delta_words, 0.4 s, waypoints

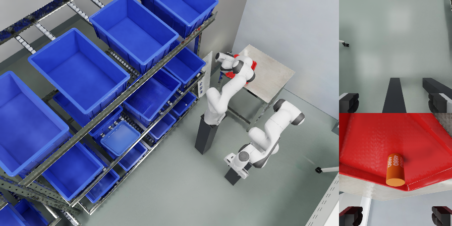R 685 1979 1704, 81 57 16, -19 0 98, 78. L 469 1812 531, -2 100 -1, -66 0 75, 78. Camera 2126, -1 87 49, 100 1 0

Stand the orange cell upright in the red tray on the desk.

R up 3 cw 1
